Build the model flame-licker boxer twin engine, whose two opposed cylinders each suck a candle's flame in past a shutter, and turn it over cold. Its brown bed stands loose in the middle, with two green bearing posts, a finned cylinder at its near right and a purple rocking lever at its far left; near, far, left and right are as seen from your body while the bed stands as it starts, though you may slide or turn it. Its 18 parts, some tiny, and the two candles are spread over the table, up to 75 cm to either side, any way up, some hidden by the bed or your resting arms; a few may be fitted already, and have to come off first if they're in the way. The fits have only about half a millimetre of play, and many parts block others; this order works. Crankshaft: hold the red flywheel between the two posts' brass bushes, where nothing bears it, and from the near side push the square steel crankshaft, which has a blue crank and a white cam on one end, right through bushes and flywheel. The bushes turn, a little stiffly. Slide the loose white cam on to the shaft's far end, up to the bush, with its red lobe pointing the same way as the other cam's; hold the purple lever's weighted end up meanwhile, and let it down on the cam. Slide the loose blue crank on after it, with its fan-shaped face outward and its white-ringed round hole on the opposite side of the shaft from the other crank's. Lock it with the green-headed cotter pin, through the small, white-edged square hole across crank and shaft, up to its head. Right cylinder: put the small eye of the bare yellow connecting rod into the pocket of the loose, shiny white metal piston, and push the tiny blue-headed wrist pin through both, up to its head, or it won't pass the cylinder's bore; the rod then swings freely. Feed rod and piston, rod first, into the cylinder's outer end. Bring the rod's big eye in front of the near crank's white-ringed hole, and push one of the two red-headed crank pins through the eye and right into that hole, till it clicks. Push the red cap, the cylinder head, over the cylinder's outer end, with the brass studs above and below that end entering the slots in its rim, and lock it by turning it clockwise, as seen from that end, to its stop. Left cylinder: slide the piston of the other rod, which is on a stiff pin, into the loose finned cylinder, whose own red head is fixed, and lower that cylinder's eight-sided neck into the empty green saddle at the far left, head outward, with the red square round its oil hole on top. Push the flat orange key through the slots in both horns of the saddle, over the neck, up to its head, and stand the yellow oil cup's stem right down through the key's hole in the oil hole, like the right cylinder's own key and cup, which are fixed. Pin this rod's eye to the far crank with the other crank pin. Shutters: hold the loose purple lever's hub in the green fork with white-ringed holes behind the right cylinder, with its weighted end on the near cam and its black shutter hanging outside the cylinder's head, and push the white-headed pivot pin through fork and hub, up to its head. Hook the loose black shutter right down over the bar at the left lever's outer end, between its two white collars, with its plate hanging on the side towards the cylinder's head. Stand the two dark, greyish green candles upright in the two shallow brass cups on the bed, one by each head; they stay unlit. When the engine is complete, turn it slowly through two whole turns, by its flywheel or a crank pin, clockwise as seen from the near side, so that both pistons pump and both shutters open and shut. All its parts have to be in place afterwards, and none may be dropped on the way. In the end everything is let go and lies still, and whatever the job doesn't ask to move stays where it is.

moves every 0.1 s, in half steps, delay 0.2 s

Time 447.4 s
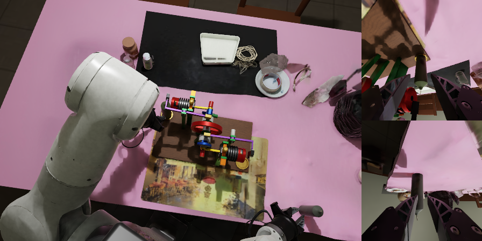C571 R604723239577554534460499592020e581647157 L481714330536583543423500564046e475586287

R501502497
hold
hold
R500500500499500498528
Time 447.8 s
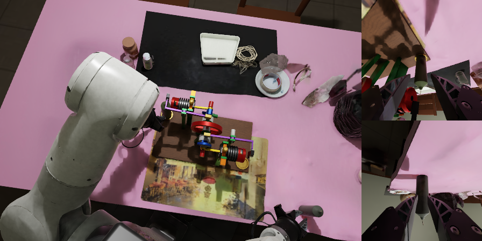C571 R605724238577555533461500592020e581646156 L481714330536583543423500564046e475586287

R500500500499500498528
R499502498500500500516
hold
hold
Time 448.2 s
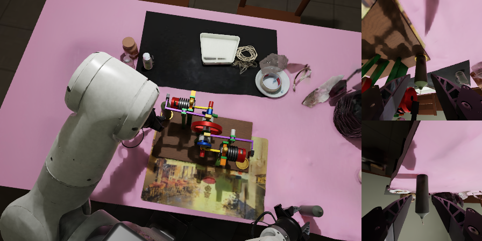C571 R605723238577555533461500592047e581646156 L481714330536583543423500564046e475586287

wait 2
R509508504
R519514510
R525514514501500502500
R527512517
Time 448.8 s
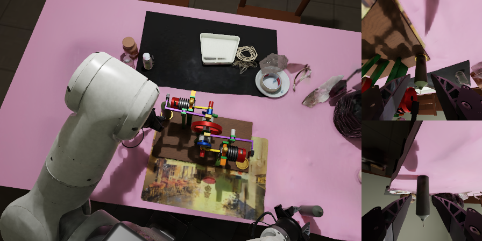C571 R607725238577555533461501592047e581646156 L481714330536583543423500564046e475586287

R526512516
R524514517
R518512513
R515506510
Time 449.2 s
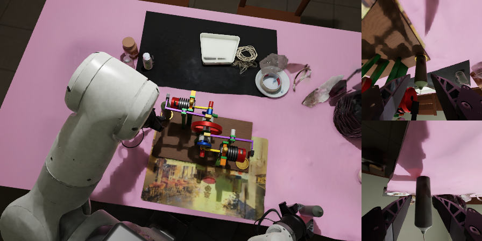C571 R612729241576556533460500592047e581648157 L481714330536583543423500564046e475586287

R508504507
R505500506
R501500506
R501498506
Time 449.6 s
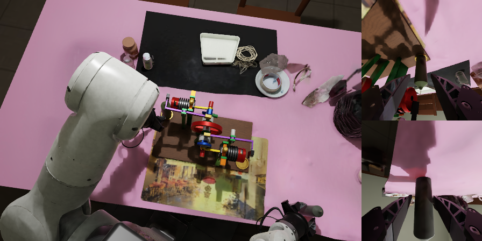C571 R614730241576556533461500592047e580649158 L481714330536583543423500564046e475586287

R500498504501500502460
R500498504501500502460
R502496504502500499464
R502496504502500499464
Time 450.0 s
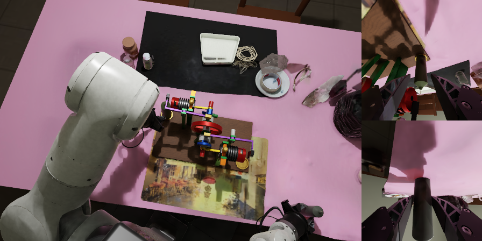C571 R614730242576556533461500592037e580650158 L481714330536583543423500564046e475586287

R502498504500500500464
hold
R502496504
R502488504
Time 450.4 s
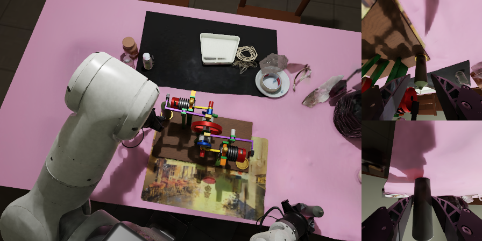C571 R614730242576556533461500592037e580649158 L481714330536583543423500564046e475586287

R502482504
R502466504
R504456503
R505466504
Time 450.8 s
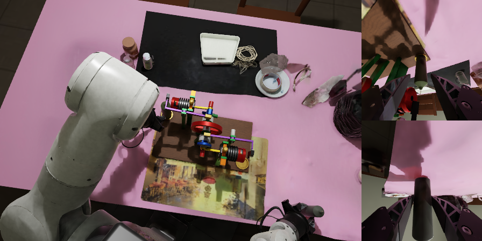C571 R613728242576557533461499592037e581648158 L481714330536583543423500564046e475586287

R505484502
R501494502
R502496504
R502496504
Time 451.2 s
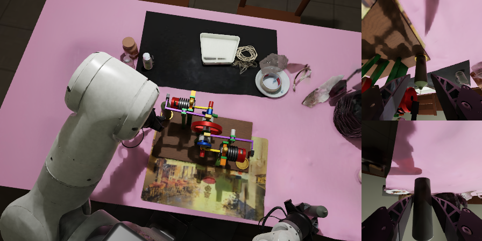C571 R614724242576556533461500592037e582645157 L481714330536583543423500564046e475586287

R502496504
R502496504
R502496504
hold
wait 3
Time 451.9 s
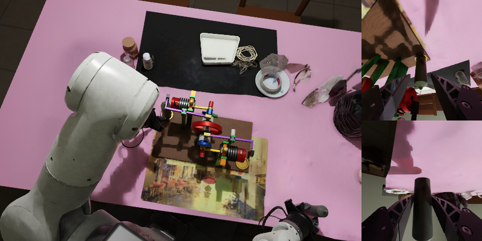C571 R614723242576556533461499592037e582645157 L481714330536583543423500564046e475586287

R497500508502496499490e500502500
R489496531504486498490e502504504
R477496559505472497490e502506508
R462490588507460496490e505508513
R448486607510452497490e507508517
R430482616512444496490e508508520
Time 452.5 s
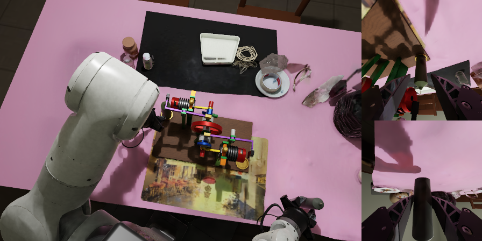C571 R610723251571554545448498585037e582646158 L481714330536583543423500564046e475586287

R415482614509438495490e509506522
R401484604506434495490e510504524
R394488590504434495490e510502524
R392494570500436496490e510500524
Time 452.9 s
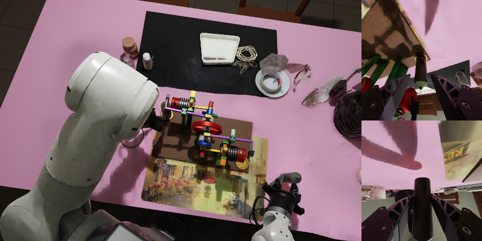C571 R593722272546550573417496555037e583647162 L481714330536583543423500564046e475586287

R396498552498442496490e510500524
R408502532496450497490e509498522
R424506519495458496490e508496520
R447504510496468497490e506496515
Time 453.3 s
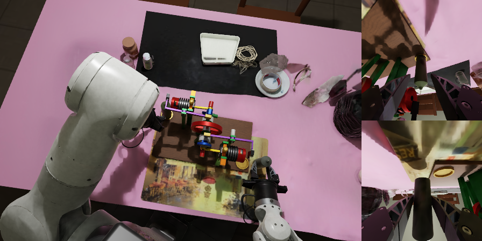C571 R570723284511551585401498513037e585647166 L481714330536583543423500564046e475586287

R470500507497480499490e503498510
R490500503499494498490e502500504
hold
hold
